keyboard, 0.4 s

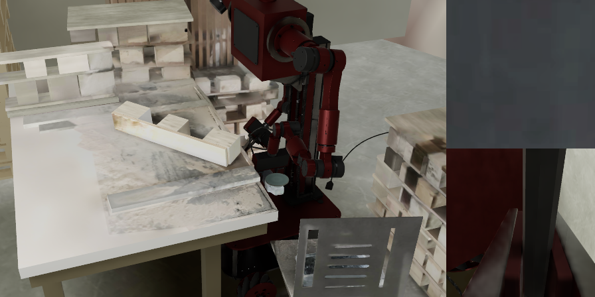R 112 1496 2344, -66 61 -44, -68 -74 0, 7. L 197 1427 2005, -7 97 21, 95 0 31, 59. Camera 1270, 0 54 84, 100 0 0

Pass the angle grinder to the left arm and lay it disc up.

R> d2 s1 x7 L> x41
